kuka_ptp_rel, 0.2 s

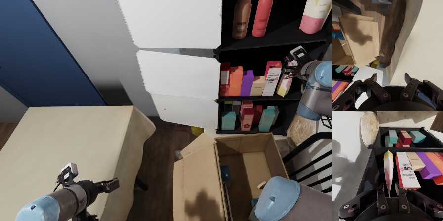R joints 60 -61 71 -148 -73 -13, 837 -496 536, 77 -12 -63, 15 99 0, 39. L joints 73 -126 111 -103 -81 -16, 377 316 590, 51 1 -86, -3 100 -1, 88. Camera 160 -42 1254, 59 15 -79, -1 -98 -20

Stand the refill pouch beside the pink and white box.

R: PTP_REL {A1 -0.68, A2 -3.40, A3 5.66, A4 -3.11, A5 0.58, A6 -0.42}
R: GRIP(38.0)
